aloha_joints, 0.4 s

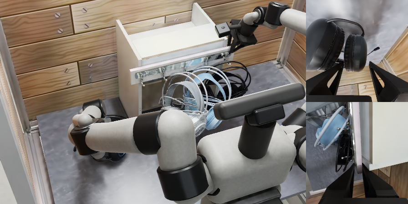R joints 38 136 61 -100 53 12 -62, 541 -269 374, 25 26 -93, 97 -5 24, 19. L joints -51 32 -66 -59 -95 -36 -23, 538 252 99, 38 11 -92, 5 99 13, 69. Camera -433 366 1235, 67 -23 -71, -33 -94 0
[-0.890, 0.550, -1.157, -1.034, -1.651, -0.634, -0.398, 0.77, 0.656, 2.375, 1.071, -1.748, 0.932, 0.213, -1.083, 0.21]

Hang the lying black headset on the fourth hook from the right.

[-0.867, 0.498, -1.128, -0.955, -1.708, -0.634, -0.359, 0.78, 0.656, 2.375, 1.071, -1.748, 0.932, 0.213, -1.083, 0.10]
